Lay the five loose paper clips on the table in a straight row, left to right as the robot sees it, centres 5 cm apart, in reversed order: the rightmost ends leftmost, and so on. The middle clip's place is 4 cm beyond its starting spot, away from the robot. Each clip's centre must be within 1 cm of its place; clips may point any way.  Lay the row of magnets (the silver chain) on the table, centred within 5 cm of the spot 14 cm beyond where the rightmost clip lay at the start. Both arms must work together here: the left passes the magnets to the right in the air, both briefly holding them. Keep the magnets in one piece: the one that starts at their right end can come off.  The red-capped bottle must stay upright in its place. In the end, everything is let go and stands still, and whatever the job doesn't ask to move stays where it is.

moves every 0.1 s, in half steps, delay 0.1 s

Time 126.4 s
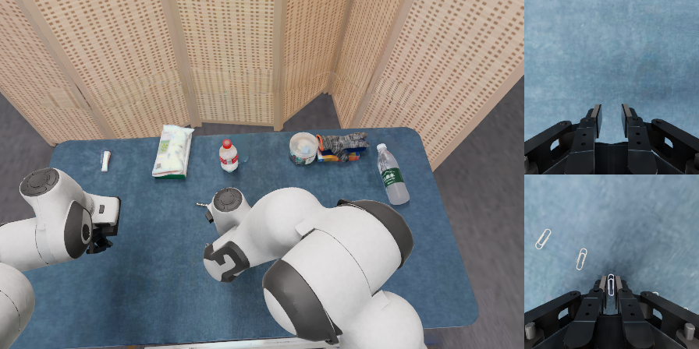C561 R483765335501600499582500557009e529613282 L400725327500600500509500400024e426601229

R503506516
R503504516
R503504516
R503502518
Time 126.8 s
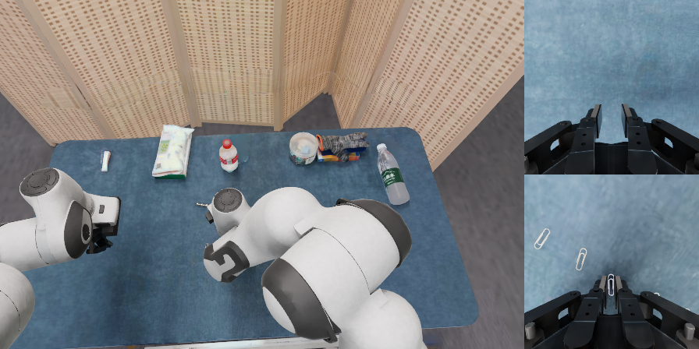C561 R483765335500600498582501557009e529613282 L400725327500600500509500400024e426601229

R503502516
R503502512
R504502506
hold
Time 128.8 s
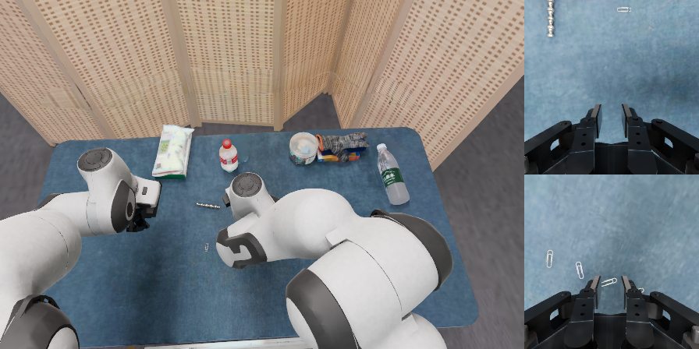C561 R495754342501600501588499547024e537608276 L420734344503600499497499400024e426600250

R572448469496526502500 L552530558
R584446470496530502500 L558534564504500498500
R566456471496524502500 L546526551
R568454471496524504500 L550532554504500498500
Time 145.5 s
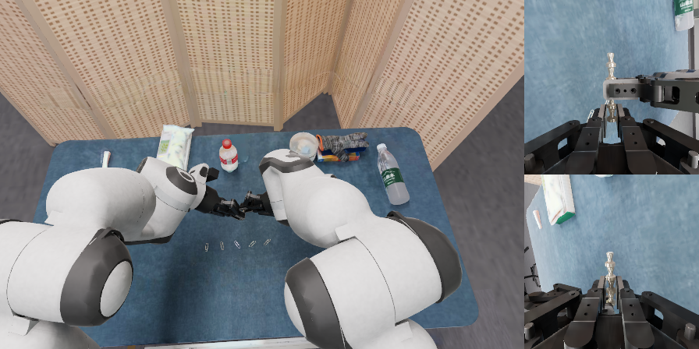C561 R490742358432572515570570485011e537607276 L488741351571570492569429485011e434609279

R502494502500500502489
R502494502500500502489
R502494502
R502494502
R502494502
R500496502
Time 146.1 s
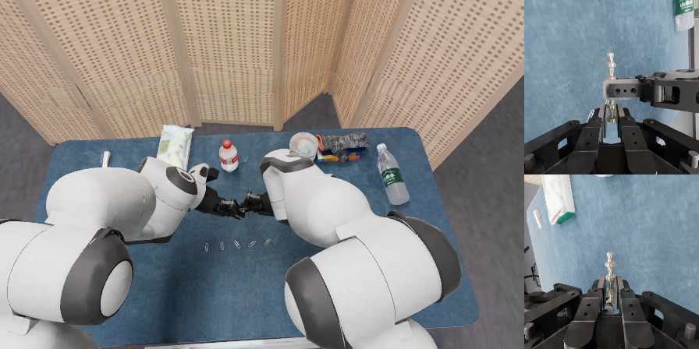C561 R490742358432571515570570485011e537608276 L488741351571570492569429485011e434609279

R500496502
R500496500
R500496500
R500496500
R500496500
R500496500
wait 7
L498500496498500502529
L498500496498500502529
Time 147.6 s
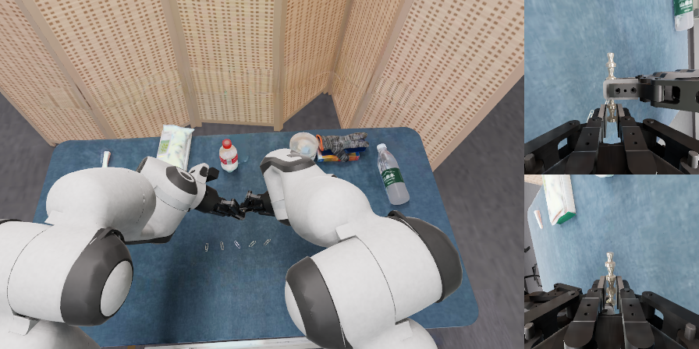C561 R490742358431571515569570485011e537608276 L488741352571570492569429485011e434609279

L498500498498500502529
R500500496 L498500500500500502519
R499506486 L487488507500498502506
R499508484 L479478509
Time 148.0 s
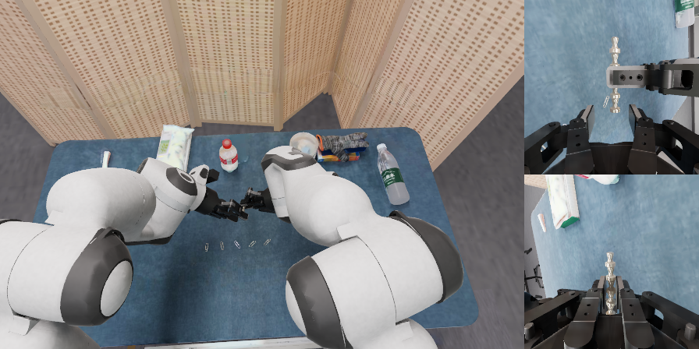C561 R490740360431570516569571485011e537607276 L488742350571570491569429485040e434609279

R499510484 L453462507502498504500
R499508484 L434448503502498506500
R499508486 L426442499501496508500
R507504490 L417442488503496514500
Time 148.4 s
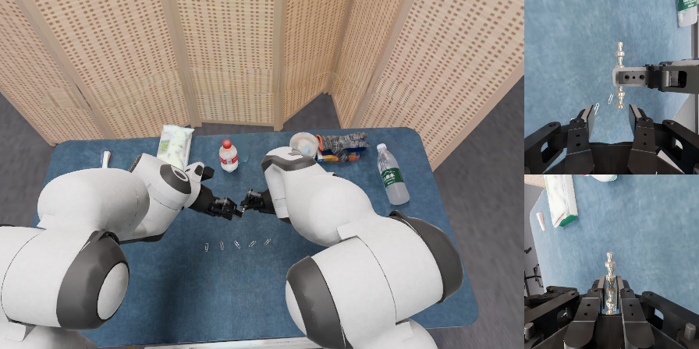C561 R490741359431571515569571485011e538607276 L483739351569572490570431484040e433607276

R516500497 L413446480505496520500
R526496502500500498490 L412450474504496524500
R548494507499502490490 L410454469504496526500
R567494511495504482490 L406460467506494527500
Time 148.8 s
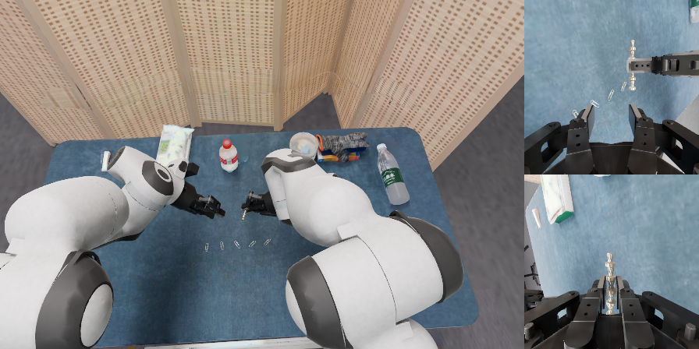C561 R492742358432572513570569485011e538607276 L470733349561579490577438483040e431604266

R579492514496504474490 L404464467506494527500
R589496516496506470490 L402470465506494529500
R595498517496506468490 L402474465508494529500
R599504515496504466490 L404476467508494529500
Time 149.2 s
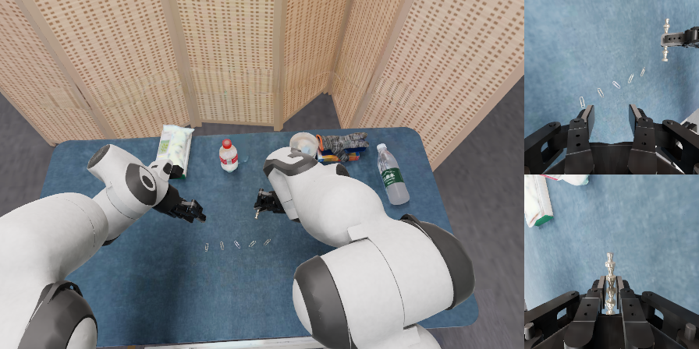C561 R503743359442581510579559482011e540607275 L456729343550586491585449483040e430601255

R603510515496504466490 L404480467510494531500
R603514517496504468490 L404482467510494531500
R603516517496504468490 L406482467510494531500
R577512516500504476490 L431484477510494523500
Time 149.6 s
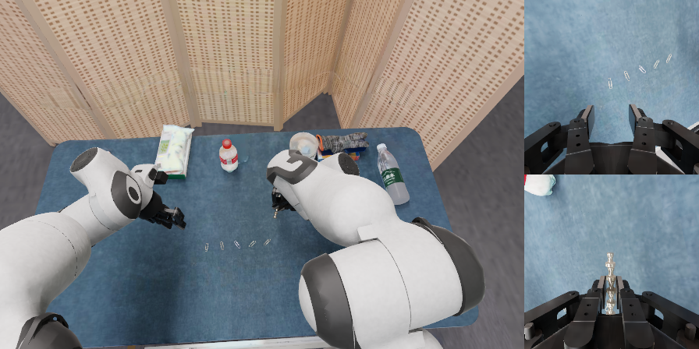C561 R516744360455589507587545480011e542606274 L444727338538592492590461482040e429600247

R575520517500504474490 L435486477510494525540
R581528518498504470490 L431488477510496529540
R591534519496504466490 L426490475510496533540
R599546523495504462490 L431490479511496537532
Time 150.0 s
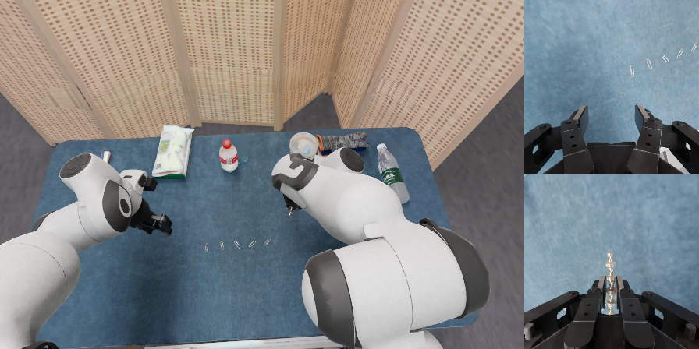C561 R529746361469595505592532478011e543606275 L432726332525597493595474482059e431600238

R600556525495504458490 L441490482513496537519
R586556528495504460490 L457490487512496533506
R572560531497502464490 L472490494512496527500
R558558534498502470490 L482490501511496521500
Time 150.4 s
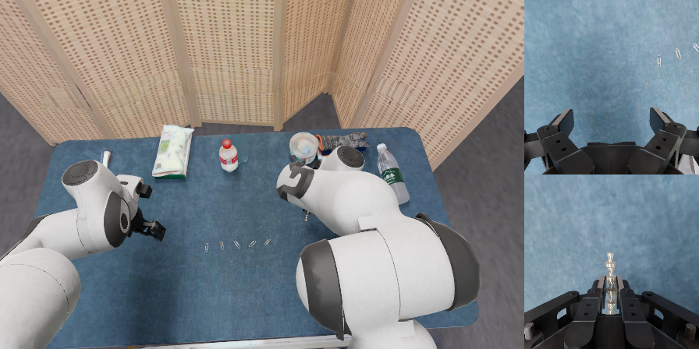C561 R542751361485599501596515475011e541608278 L424726329509599495598491482085e433601232

R552556536500500472490 L486490505509496515500
R546550535500500476490 L487492507509498513500
R536544535501500482490 L487492509509498509500
R528538534503500486490 L489492511508498507500
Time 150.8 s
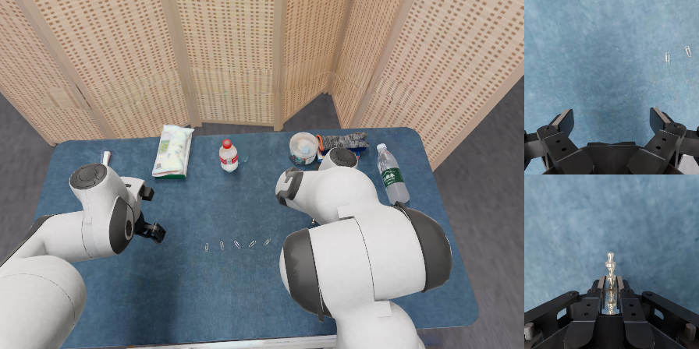C561 R548758361495600498597504475011e536612284 L423726328503600496598497482085e435601229

R522534532505500490490 L491492509508496505500
R516532531505500492490 L491492511508496505500
R512528529504500494490 L491492507506498504500
R510526529504500496490 L496494504
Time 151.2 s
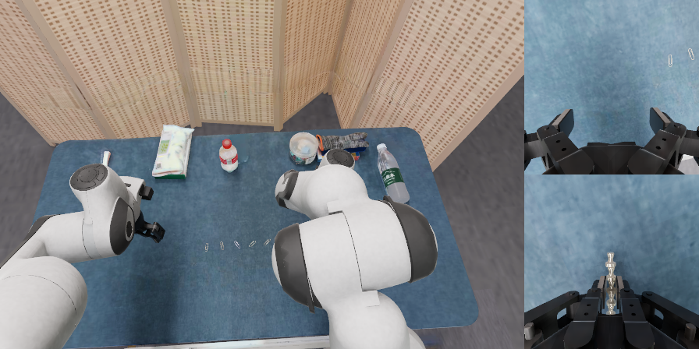C561 R550761362499600497597501475011e534614287 L422726329501600498599499483085e436601229

R508526529
R508524531506500498490
R508524531506500498490
R506524529506500498490
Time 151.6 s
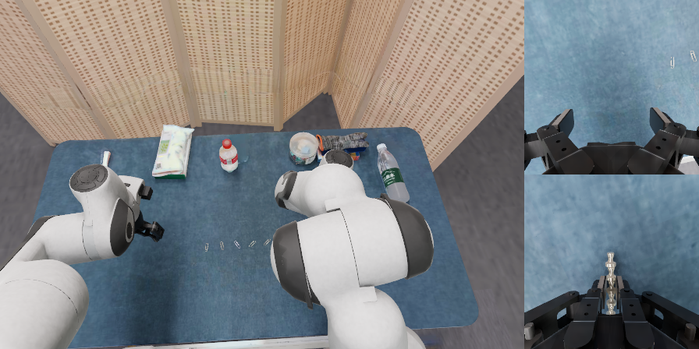C561 R550763362499600497597500475011e533615288 L422725329500600500599500483085e437601228

R506522529
R506520529
R506518529
R508518529
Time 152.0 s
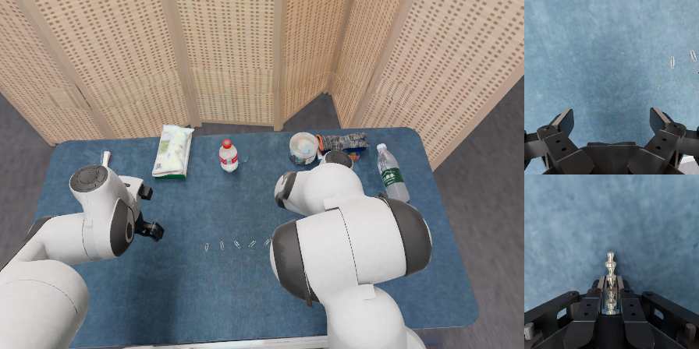C561 R550764362499600497597500475011e533615289 L422725329500600500599500483085e437601228

R508516529
R508516525
R505512516
R501508510
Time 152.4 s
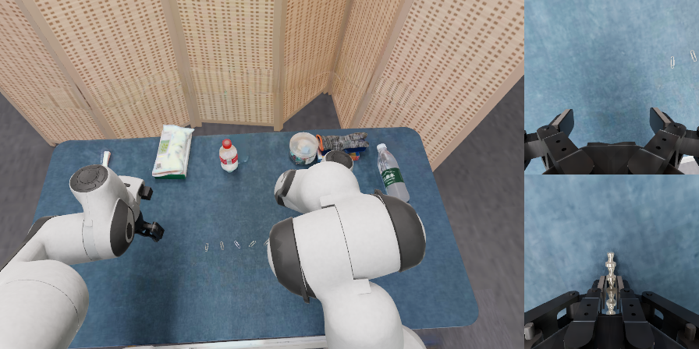C561 R551765365500600499597500475011e532617291 L422725329500600500599500483085e437601228

hold
R498496500
R498494498
R498494498
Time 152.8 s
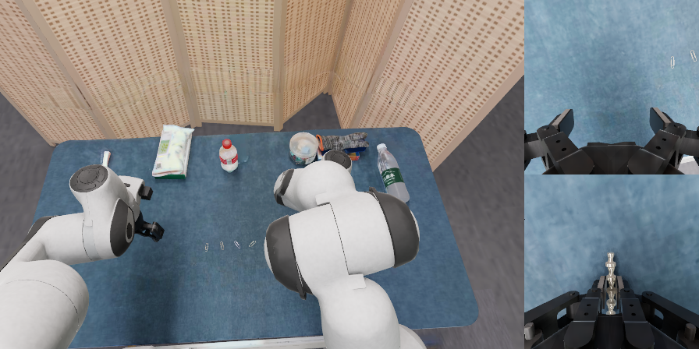C561 R551766366500600499597500475011e531618292 L422725329500600500599500483085e437601228

R498494498
R498494498
R498494498
R498494498
R498494498
R498494498
R498496498500502500519
R498496498500502500519
R498496498500502500519
R498496498500502500511
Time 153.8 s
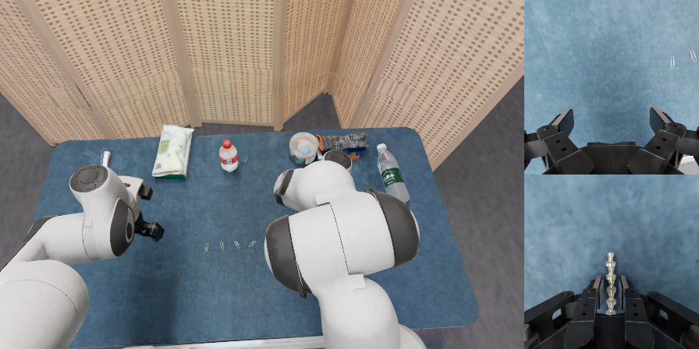C561 R551766366500600500597500475025e531618292 L422725329500600500599500483085e437601228

R498482498
R498466496
R503428490
R507394480
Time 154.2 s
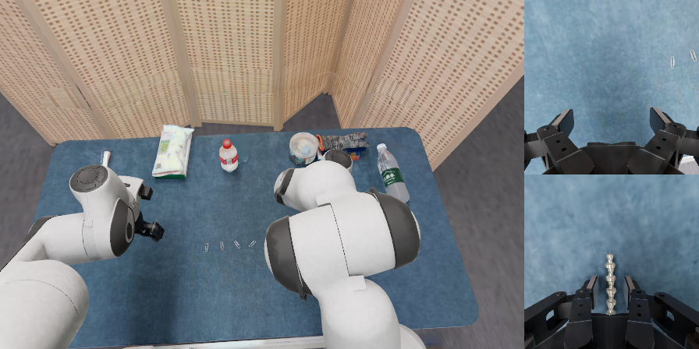C561 R552764367501600501597499475030e532617290 L422725329500600500599500483085e437601228

R513368461496498502540
R516352443496498506540
R515354431495500508540
R513360427495500510540
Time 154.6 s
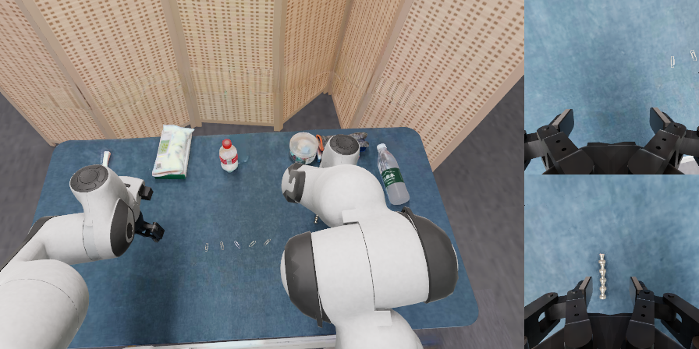C561 R556746367504600502597496475049e539609279 L422725329500600499599500483085e436601228

R503392436495500510530
R496420448495500510517
R495456462496498506500
R502486472
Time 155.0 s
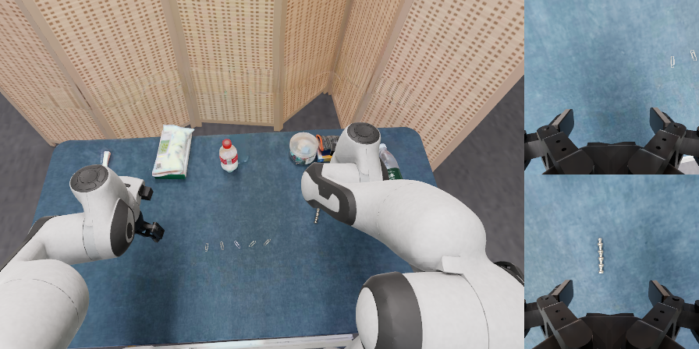C561 R556729362499600501597501474085e558602262 L422725329500600499599500483085e436601228

R508502476496498496500
R512510479494500494500
R511508481496500494500
R511506483496500494500
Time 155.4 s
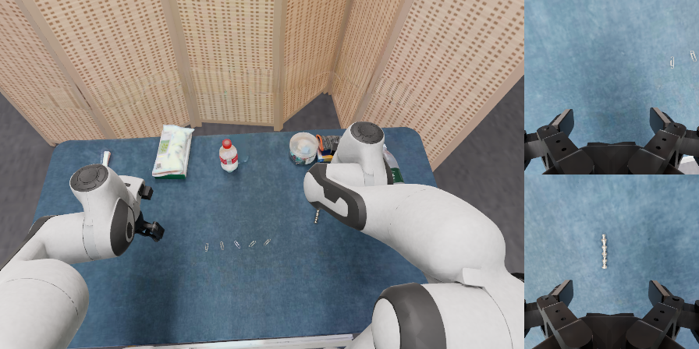C561 R556728360498600501597502475085e562602260 L422725329500600500599500483085e436601228

R509504487
R507502490
R504498494
R502496496
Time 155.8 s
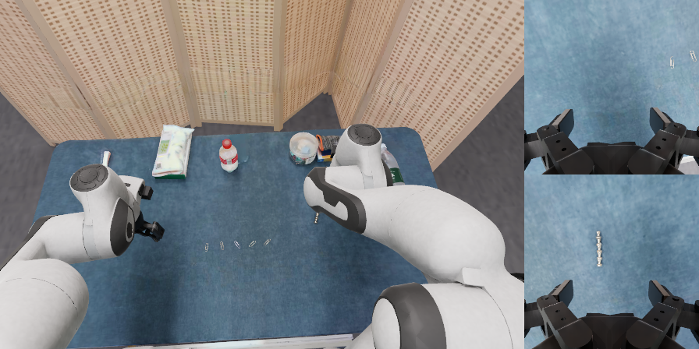C561 R557729359501600500597499475085e562602260 L422725329500600499599500483085e436601228

R500496498
R498496500
R496498500
hold
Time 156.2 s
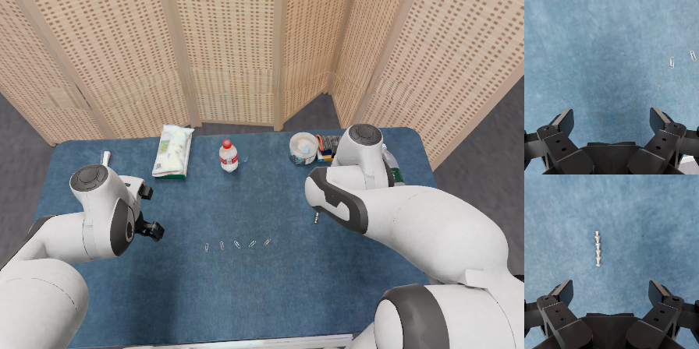C561 R557728359500600500597500475085e562601259 L422725329500600499599500483085e436601228

hold
hold
hold
hold
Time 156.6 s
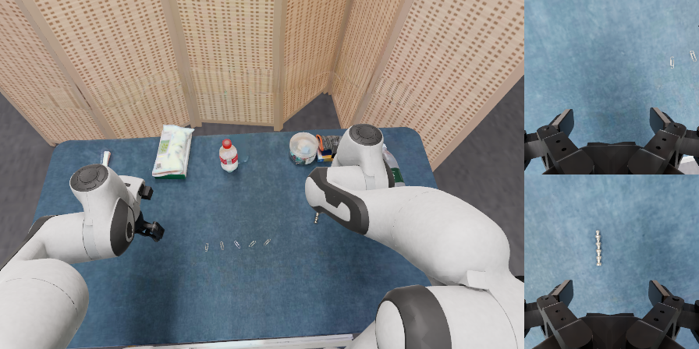C561 R557728358500600500597500475085e563601259 L422725329500600499599500483085e436601228

hold
hold
hold
hold
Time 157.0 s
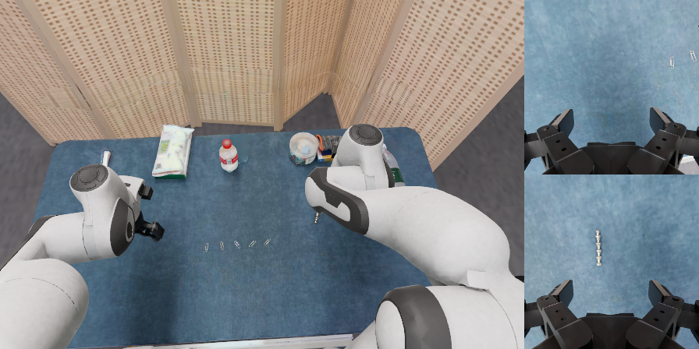C561 R557728358500600500597500475085e563601259 L422725329500600499599500483085e436601228

hold
hold
hold
hold
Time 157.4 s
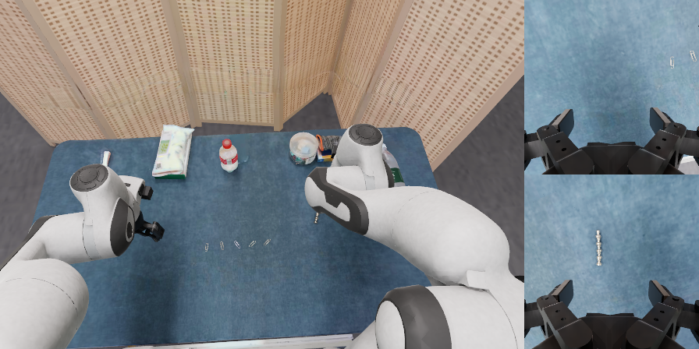C561 R557728358500600500597500475085e563601259 L422725329500600499599500483085e436601228

done
